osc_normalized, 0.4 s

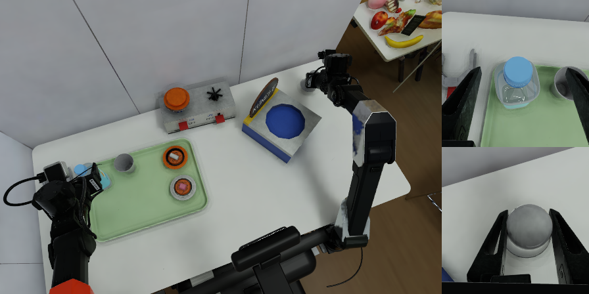R 534 -466 83, 74 -17 -65, -28 -96 -7, 36. L 412 352 187, 85 4 -53, 6 -100 2, 79. Camera 91 58 903, 34 -13 -93, -35 -94 0

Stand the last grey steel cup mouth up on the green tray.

[-0.382, 0.391, 0.468, 0.534, -0.232, -0.134, 1.00, 0.068, -0.545, 0.231, -0.561, 0.232, -0.241, -0.69]
